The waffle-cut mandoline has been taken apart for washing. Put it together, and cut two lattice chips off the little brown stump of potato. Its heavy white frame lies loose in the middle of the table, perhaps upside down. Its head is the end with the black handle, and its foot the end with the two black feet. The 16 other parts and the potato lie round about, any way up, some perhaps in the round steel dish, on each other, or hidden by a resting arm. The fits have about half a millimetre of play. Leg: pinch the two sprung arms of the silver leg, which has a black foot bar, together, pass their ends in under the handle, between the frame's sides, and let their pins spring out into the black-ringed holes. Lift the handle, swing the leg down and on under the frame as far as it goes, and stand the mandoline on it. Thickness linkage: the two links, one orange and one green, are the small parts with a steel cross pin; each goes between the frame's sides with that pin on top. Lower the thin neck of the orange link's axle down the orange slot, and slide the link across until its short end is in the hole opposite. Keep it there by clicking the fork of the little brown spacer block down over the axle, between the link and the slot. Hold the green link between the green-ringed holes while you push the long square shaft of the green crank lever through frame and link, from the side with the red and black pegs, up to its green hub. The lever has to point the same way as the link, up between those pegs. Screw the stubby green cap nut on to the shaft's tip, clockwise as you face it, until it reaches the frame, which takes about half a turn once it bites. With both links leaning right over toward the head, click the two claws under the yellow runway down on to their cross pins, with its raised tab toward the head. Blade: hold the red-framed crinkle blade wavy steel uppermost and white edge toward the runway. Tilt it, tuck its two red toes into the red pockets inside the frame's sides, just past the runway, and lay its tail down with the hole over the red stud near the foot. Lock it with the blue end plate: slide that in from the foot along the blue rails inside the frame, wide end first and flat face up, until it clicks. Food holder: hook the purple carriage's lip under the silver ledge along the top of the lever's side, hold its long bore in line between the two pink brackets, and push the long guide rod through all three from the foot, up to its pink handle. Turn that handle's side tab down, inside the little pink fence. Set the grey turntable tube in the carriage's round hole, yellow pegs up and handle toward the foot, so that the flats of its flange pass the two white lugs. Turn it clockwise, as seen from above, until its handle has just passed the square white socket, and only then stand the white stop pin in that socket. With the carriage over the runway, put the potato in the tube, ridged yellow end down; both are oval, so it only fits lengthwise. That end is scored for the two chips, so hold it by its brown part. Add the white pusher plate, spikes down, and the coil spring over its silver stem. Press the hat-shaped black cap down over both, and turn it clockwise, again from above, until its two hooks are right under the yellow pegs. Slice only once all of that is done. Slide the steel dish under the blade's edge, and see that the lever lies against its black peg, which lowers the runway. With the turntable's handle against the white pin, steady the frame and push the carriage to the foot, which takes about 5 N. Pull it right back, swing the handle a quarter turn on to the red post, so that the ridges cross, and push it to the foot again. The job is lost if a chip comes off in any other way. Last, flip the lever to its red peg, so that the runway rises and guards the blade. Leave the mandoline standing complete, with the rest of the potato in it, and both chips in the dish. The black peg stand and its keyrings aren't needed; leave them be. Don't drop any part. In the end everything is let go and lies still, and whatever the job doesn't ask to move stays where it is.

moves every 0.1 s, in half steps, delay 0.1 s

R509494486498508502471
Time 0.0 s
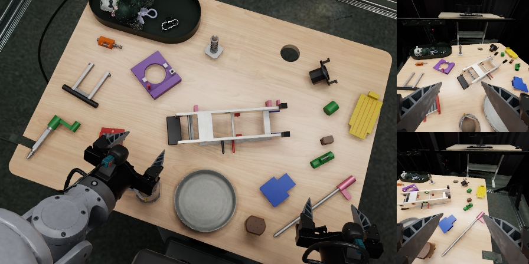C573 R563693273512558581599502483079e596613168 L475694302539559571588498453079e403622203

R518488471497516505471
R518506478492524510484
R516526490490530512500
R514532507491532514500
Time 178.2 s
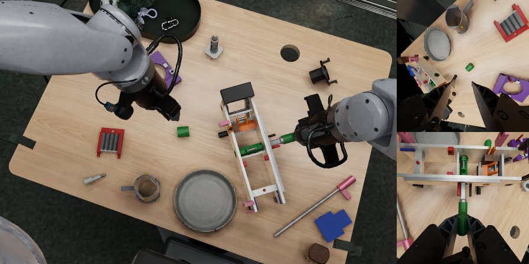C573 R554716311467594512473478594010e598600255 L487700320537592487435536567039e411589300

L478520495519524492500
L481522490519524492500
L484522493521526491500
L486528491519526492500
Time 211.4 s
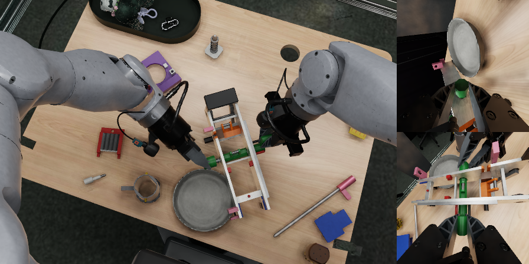C573 R534715306463590477472513595011e581607267 L508720296567549445484583554024e435621302

R496498499
R496498499
R496498499
R496498499
R496498499
R496498499
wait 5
R496498499502500500491 L504500501
R496498499 L506500501500498500490
R496498499 L509500502498498498490
L509498502
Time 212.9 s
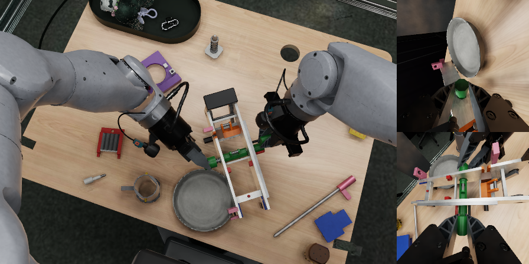C573 R534715306464590477472513595011e582607267 L508720296568549445484583553024e435621302

L505498503
L503498503
L503498503
L503498503
L503498503
L503498503
L503498503
L503498503
L503498503
L503498503
L503498503
L503498503
L503498503
L502498502504498501490
L500498502509496502490
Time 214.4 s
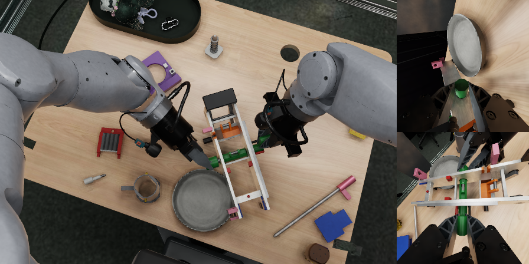C573 R534715306464590477472513595011e582607267 L509720296568549445484583553024e435621302

L500498502517498504490
L500500502522500505490
L500500502528500508490
L500500502533500509490
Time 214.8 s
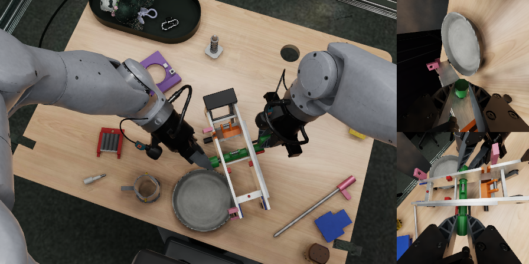C573 R534715306464590477472513595011e582607267 L509720297566560454479573565024e430616303

L498498502533500511490
L498498502533500511490
L498500502535500509490
L498500502535500509490
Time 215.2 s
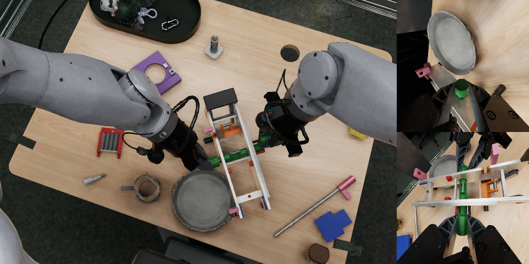C573 R534715306464590477472513595011e582607267 L509721297561573469475556579024e425611303

L498498502533500511490
L498498502533500511490
L499500504535502509490
L499500504535502509490
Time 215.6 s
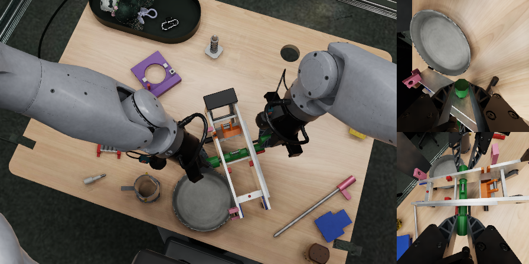C573 R534715306464590477472513595011e582607267 L509721297555583488471532590024e422608303

L498498502533500511490
L498498502533500511490
L498498502535500509490e505520495
L500500502535502509490e509526494
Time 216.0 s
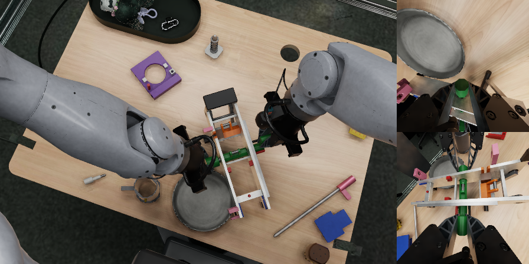C573 R534715306464590478472512595011e582607267 L509721298548587510469506595024e424609303

L500500502533500509490
L502498502533500509490
L502498502533502511490
L502498502533502511490
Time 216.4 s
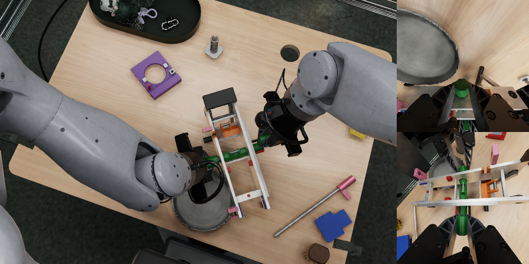C573 R534715306463590478472512595011e582607267 L509721299541585534470477593024e428616302

L502498502535502509490
L502498502535502509490
L502498500528502508490
L502500500524502507490
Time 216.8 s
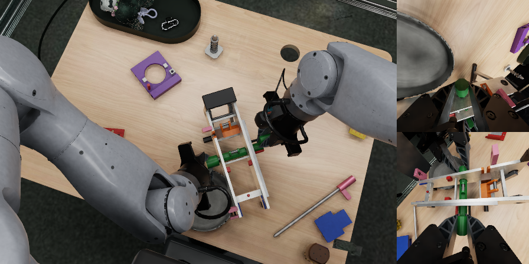C573 R533715306463590478472512595011e582607267 L508721300535579551472457586024e434623301

L502500502519502504490
L502498502515502503490
L502498502509502502490
Le494508493
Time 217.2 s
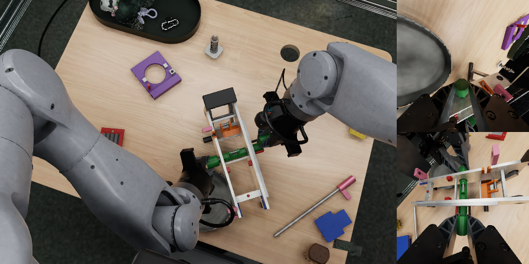C573 R533715306463590478472512595011e582607267 L508721300532573560474446580024e438627299

Le490504494
hold
hold
hold
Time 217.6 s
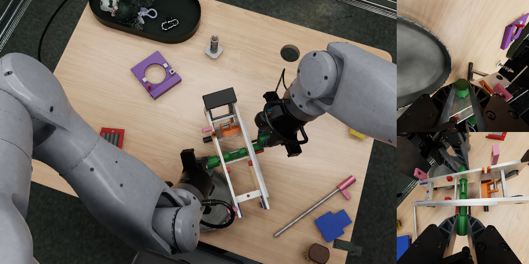C573 R533715306463590478472512595011e582607267 L508721300532573561474445580024e437628298

L502498502500502500521
L502498502500500500521
L500498502500500500516
L496502499
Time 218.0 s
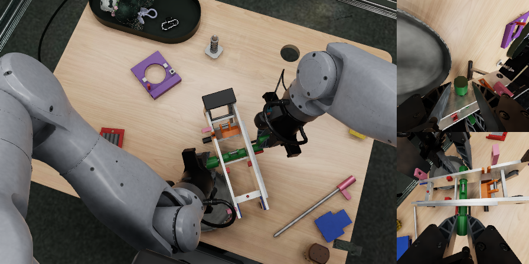C573 R533715306463590477472513595011e582607267 L509720300533573560474446580043e437628298

L494502499
L494502499
L494502499
L494504499493500497500
L492504500487500495500
L492502502478500495500
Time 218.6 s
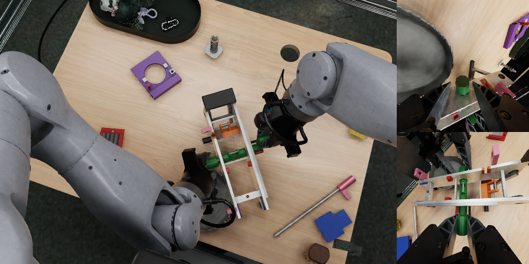C573 R533715306463590477472513595011e582607267 L510721299535574557473449582043e436627299

L494502501470500492500
L494498508469500490500
L494496510469498490500
L494498508469498490500
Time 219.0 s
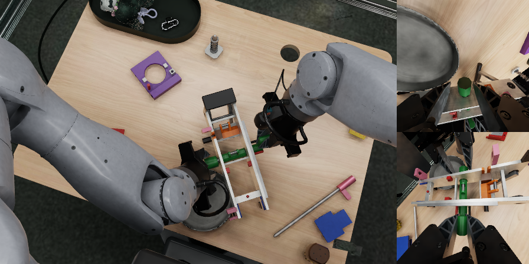C573 R533715306463590477472513595011e582607267 L509721298540583539471471591043e430619301

L496496509469498490500
L494498510469498490500
L497498513471498490500
L492500512469498490500
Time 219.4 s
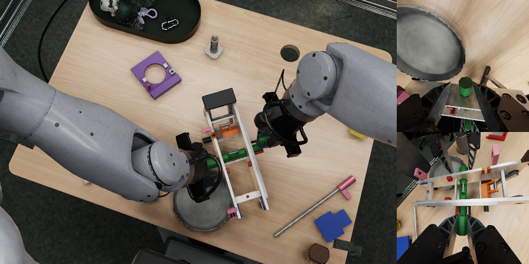C573 R533715306463590477472513595011e582607267 L510721297547587517470497595043e424613302

L494500510469498490500
L492500512472498492500
L496500509469500490500
L496500511469498490500
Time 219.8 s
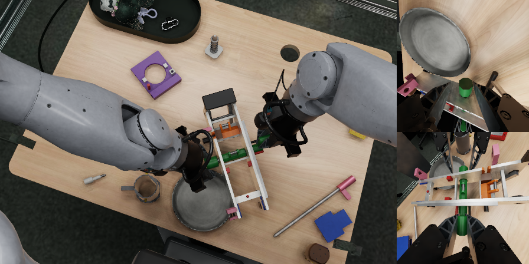C573 R533715306463590477472513595011e582607267 L510721296555583492472527592043e421610302

L494502512470498492500
L494502508469498490500
L495504507469498490500e505518497
L495506503468500493500
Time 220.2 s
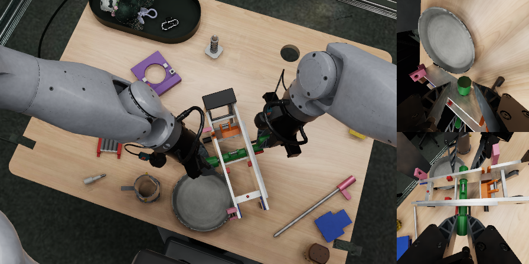C573 R533715306463590477472513595011e582607267 L510720297560576476474547584043e422610302

L497506503468500493500
L497506503470500492500
L494506501467498491500
L494506501467498491500
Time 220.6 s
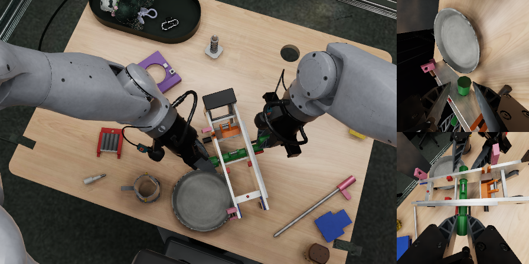C573 R533715306463590477472513595011e582607267 L510719297565563458479568570043e426615302

L494508501468500493500
L498508500476500495500
L498510502483500498500
L496506499489500498460
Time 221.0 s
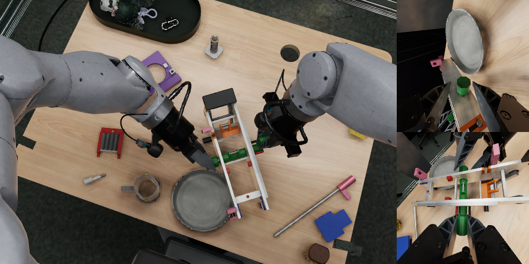C573 R533715306463590477472513595011e582607267 L510719297569549446484582554043e433621301

L496506501498500500460
L498504498500500500471
L498502498500500500477
L498502498500500500477
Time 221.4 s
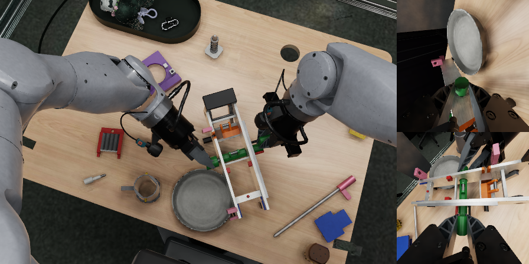C573 R533715306464590477472513595011e582607267 L510720297569547445484584552024e435623301

L498502498500500502477
hold
hold
L498500498502500502490
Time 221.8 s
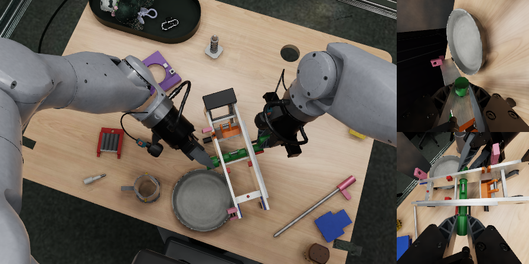C573 R533715306464590477472513595011e582607267 L510720297569548445484584553024e435623301

L498502498509500504490
L498502500515500505490
L498502500520500506490
L498502500526500508490
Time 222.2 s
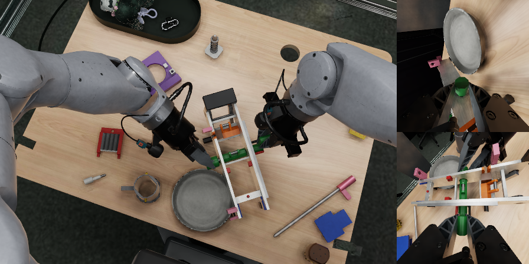C573 R533715306464590477472513595011e582607267 L510720297567555451481577561024e431619302

L496502501533500511490
L496502499533500511490
L496502499533500511490
L496502499533500511490
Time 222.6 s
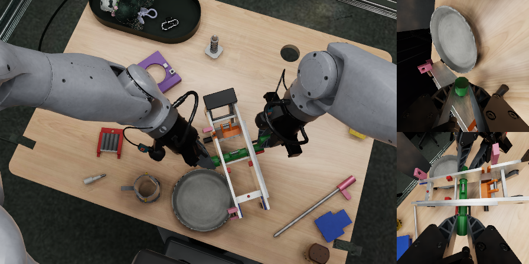C573 R534715306464590477472513595011e582607267 L510720298563569464477561576024e425614302

L496502499533500511490
L494502499533500511490e475494491
L494502501533500511490e479498490
L496502501531498511490
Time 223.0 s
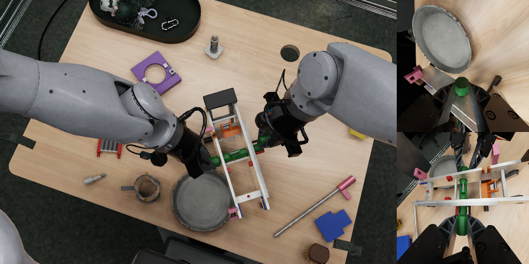C573 R534715306464590477472513595011e582607267 L510721298557581486472535590024e420611301

L496502501531498511490
L496502501533500511490
L496502501533500511490
L496502499533500509490
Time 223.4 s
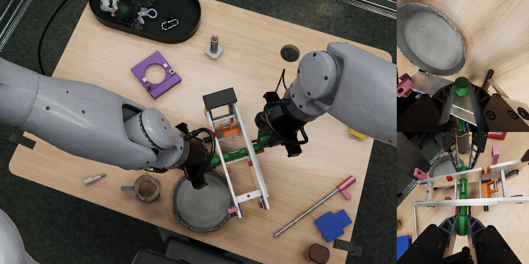C573 R534715306464590478472512595011e582607267 L510721299551586504470513595024e420612301

L496502499533500509490
L496504499531500511490
L498504498531500511490
L498502498533500511490
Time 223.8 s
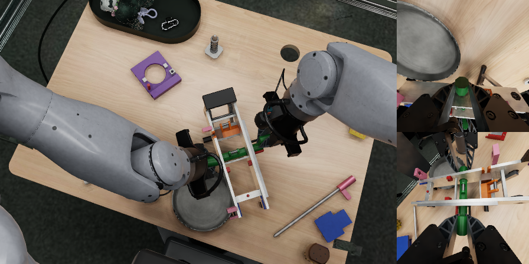C573 R533715306463590478472512595011e582607267 L510721299544586526470487594024e423616300

L498502498533500511490
L498504498533500511490
L498504500533500511490
L498504500529500510490
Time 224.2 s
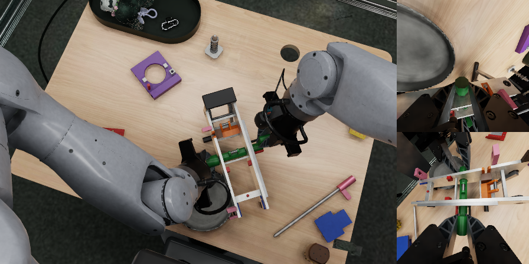C573 R533715306463590478472512595011e582607267 L510720300538580547471462588024e429623299

L498502498525500509490
L498502498518500506490e511528483
L498504500511500504490e503522485
L498504500505500503490
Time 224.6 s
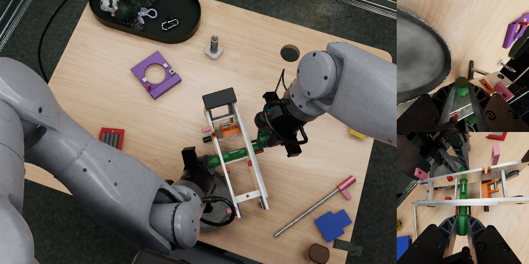C573 R533715306463590477472513595011e582607267 L510720300534573559474447581024e434629297

L496502501
L496502501
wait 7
L498502500502500500521
L498502500500500500521
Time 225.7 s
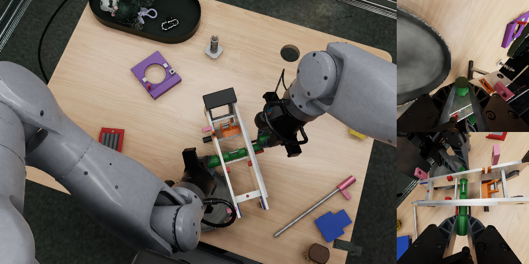C573 R533715306463590477472513595011e582607267 L509720300533572560474445580027e434630296

L500500500500500500516
hold
hold
hold
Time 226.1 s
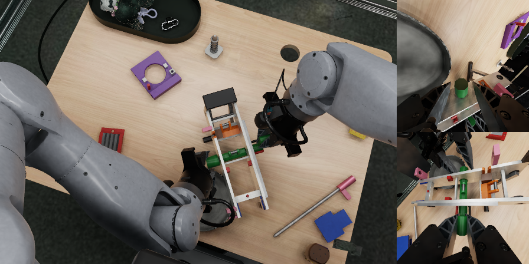C573 R533715306463590477472513595011e582607267 L509721300533572561474445580043e433630296

hold
L500500498493500497500
L498502498485502495500
L496500501475502491500
L497498503471500490500
L497498507469498490500
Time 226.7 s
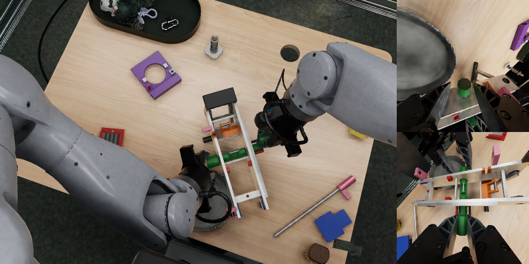C573 R533715306463590477472513595011e582607267 L509722299537579549473458587043e430625298

L499496506467498489500
L502494508469498489500
L500494510469500490500
L500496510469500490500
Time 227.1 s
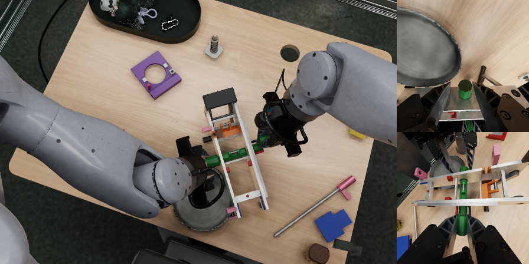C573 R533715306463590477472513595011e582607267 L509722297543586528471484594043e423618299

L499494515471498490500
L500496510469498489500
L500496510469498489500
L499498513471498490500
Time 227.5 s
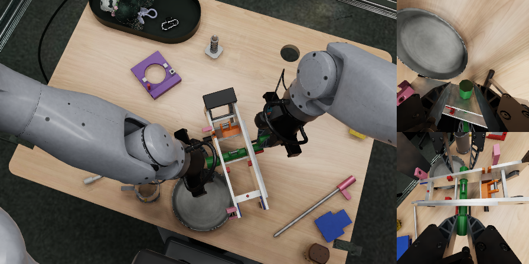C573 R533715306463590477472513595011e582607267 L509721297550586506472510595043e420613300

L500498510469498490500
L500498510469498490500
L501498512469498490500
L502498510469500489500
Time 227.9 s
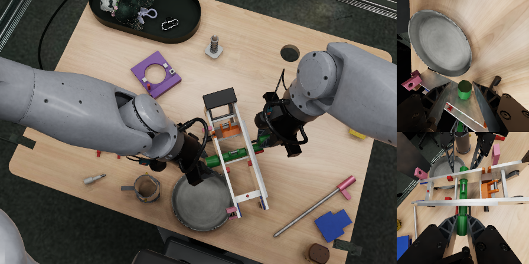C573 R533715306463590477472513595011e582607267 L509721297557580483473538588043e419612300

L502498508469500490500
L501500506469498490500
L501502504469500490500e518526498
L500504502467500491500
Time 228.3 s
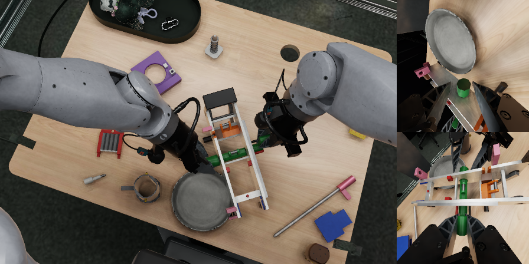C573 R533715306463590477472513595011e582607267 L509720297562571466477558578043e422614301

L502502502467498491500
L500502502469500490500
L500502502469500489500
L501504504474498494500
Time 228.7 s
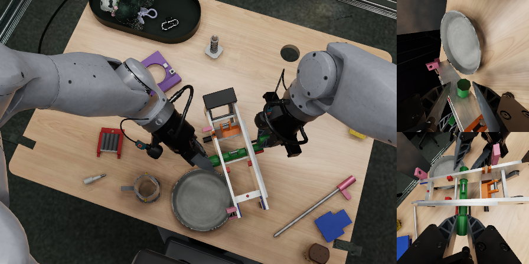C573 R533715306463590477472513595011e582607267 L509720297567555450482577561043e428620301

L502506502481500496500
L504502501491500496460
L502504500498500500460
L500500498500500500472
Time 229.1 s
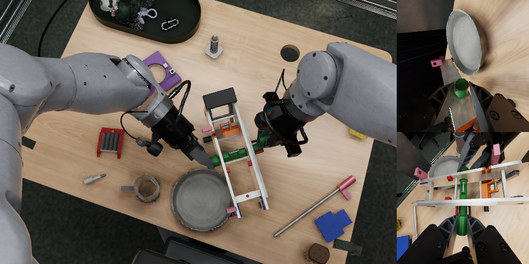C573 R533715306463590477472513595011e582607267 L510720297568547445484584552026e434625300

L500500500500500500477
L500498500500500500477
L500498500500500500477
hold
hold
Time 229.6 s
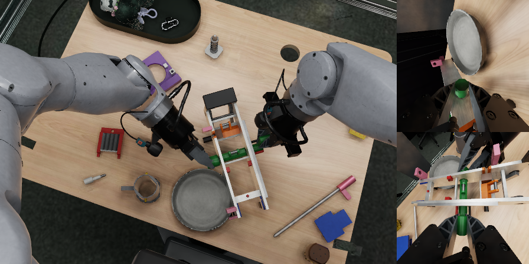C573 R533715306463590477472513595011e582607267 L510720297568548445484584552024e434624300

L500500500504500501490
L502500500509500502490
L502500500517500504490
L500500502522500505490
L500500502528500508490
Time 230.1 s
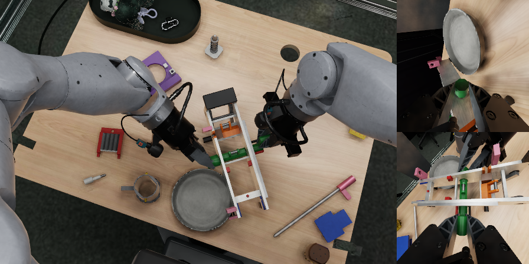C573 R533715306463590477472513595011e582607267 L510720297567554449482578559024e430621300

L500500502533500509490
L500500502533500509490
L500500502533500509490
L500500502535500509490
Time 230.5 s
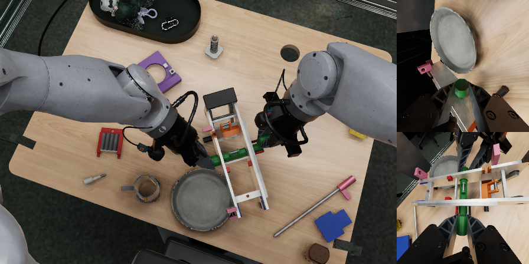C573 R533715306463590477472513595011e582607267 L510721298563569464477561576024e423615300

L500500502535500509490
L500500502533500511490
L500500502533500511490
L500500502533500509490
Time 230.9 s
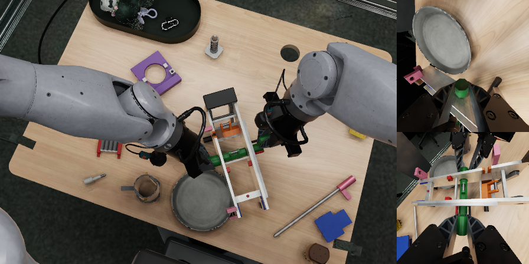C573 R533715306463590477472513595011e582607267 L510721298556581485472535589024e419613300

L500500502533500509490
L500500502533500509490e494512491
L500500500535500509490e498518490
L500500500533498509490
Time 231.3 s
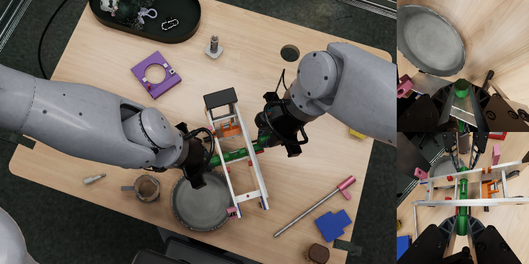C573 R533715306463590477472513595011e582607267 L510721299551586504471513595024e418613299

L500500500533500511490
L500500500533500509490
L500502500533500509490
L500502500533500511490
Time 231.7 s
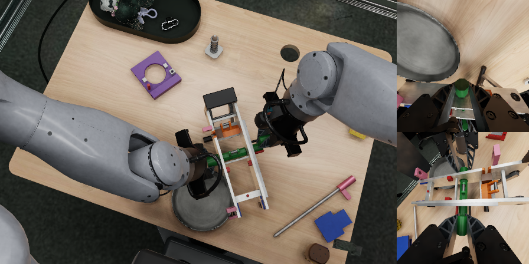C573 R533715306463590477472512595011e582607267 L509721300544585529470484594024e421619298

L500502500533500511490
L500500500533500509490
L500500500533500509490
L500502500529500510490
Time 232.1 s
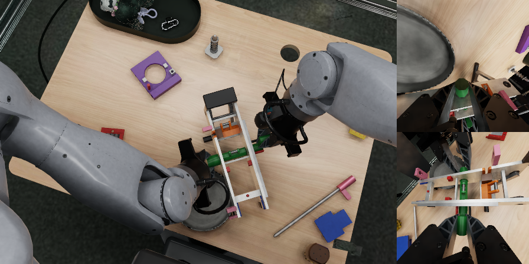C573 R533715306463590477472512595011e582607267 L509721300538580547472462588025e426625297

L500502500525500509490
L500502500518500506490
L500502500513500503490
L500502500507500503490
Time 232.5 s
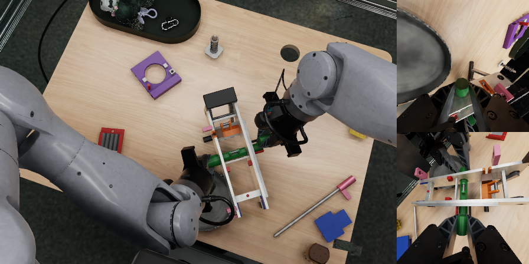C573 R533715306463590477472512595011e582607267 L509720300534573559474447581025e431630294

hold
hold
hold
R500500500500498500514 L500502500500500500514
R500500500500498500515 L500502500500500500511
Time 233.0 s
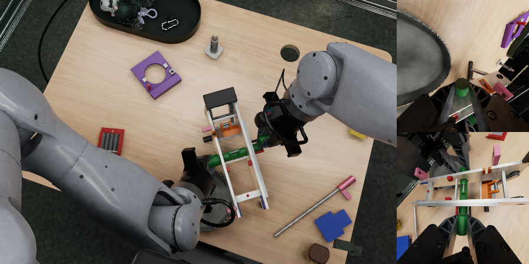C573 R533715306463590477472513595012e582607267 L509720300533572560475445580026e432631294

R500502500500500500511 L500502500500500500509
R503502503
R503502503
R503502503
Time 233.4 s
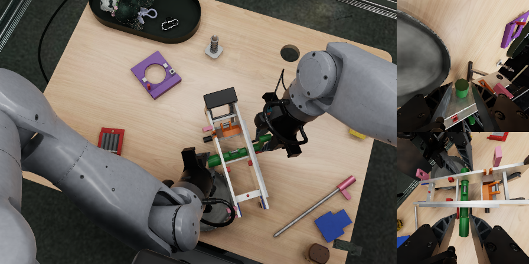C573 R533715306463590477471513595024e581607267 L509721300533572560475445580036e432631294

hold
R508492506503500493500
R512480510503498487500
R515472513505498487500
R515472513505498487500
R508486510502498491500
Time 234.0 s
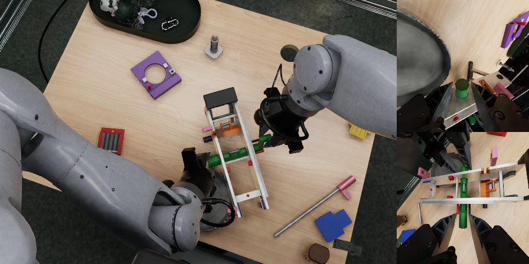C573 R535711307471593478472514595024e582603268 L509721300533572560475445580036e432631294

R503496512
R499506515495498497500
R495508515493500497500
R492508512
